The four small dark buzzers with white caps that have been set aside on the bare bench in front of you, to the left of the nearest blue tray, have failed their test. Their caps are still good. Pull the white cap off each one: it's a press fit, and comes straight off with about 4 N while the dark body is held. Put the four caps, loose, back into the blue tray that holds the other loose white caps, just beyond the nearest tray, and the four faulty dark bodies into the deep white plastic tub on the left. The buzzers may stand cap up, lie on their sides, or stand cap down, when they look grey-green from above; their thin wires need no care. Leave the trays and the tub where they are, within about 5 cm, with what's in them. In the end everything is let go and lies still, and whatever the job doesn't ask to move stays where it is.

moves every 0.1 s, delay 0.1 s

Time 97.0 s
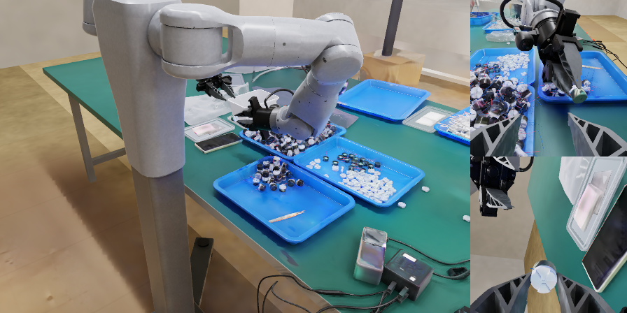C531 R504628531425523563529596500018e554552443 L500622550561528426423500436037e407553574

R503492508502509512490 L497501487492500494500e500515498
R502493507501508511490 L499501489492500494500
R502495504501505507490 L499502492494500496500
R501495504501504507490 L502502493495500497500
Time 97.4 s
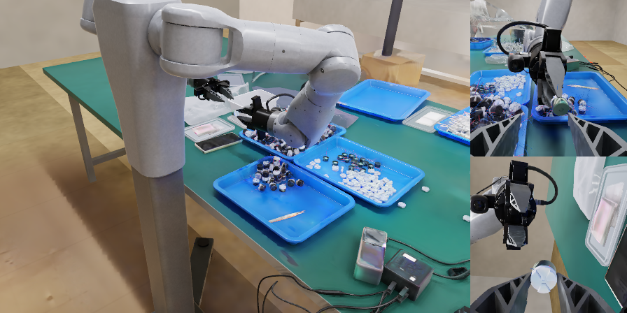C531 R505626533430512570516599499018e553556442 L499622546563516424423500437037e408557574

R502493506501506508490 L503501493494500496500
R502494506501506508490 L503501492494500496500
R501496503501503505490 L501502495497500498500
R500497502501502503490 L502502496498500498500
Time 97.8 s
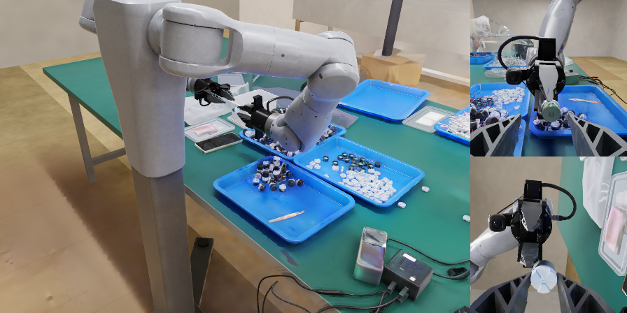C531 R505624535434504575505600499018e553559440 L500622543563506423423500437037e410561573

R501496503501502503490 L503501496497500498500e500511497
R501496503501502504490 L503502494497500498500e500513496
R501497503500502503490 L503502495498500498500
R501498502500502502490 L502501496498500499500
